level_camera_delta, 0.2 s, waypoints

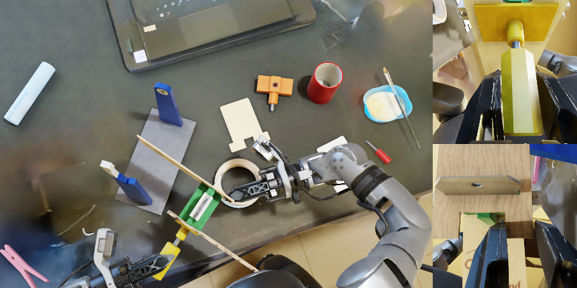R 25 857 172, -96 2 -29, -3 98 17, 24. L -80 839 66, 91 -3 42, 5 -98 -18, 26. Camera 979, 0 95 30, 100 0 0

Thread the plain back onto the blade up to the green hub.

R500500499500500501511 L500500500500500500474
